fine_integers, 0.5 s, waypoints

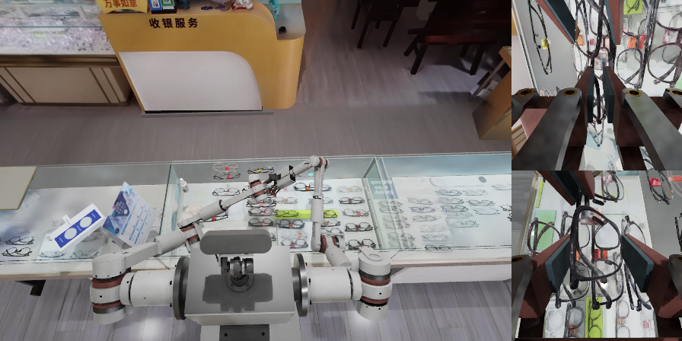R 524 -86 83, -1 67 -74, 100 0 -1, 47. L 504 -41 116, 37 -1 -93, -93 1 -37, 9. Camera -165 -45 1338, 54 0 -84, -2 -100 -1
52394,-8633,8310,-17915,-17949,-6778,4654,50445,-4111,11550,-20056,20221,-3969,858

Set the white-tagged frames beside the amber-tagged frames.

52411,-8656,8282,-17913,-17937,-6775,228,50451,-4129,11557,-20053,20224,-3977,5073
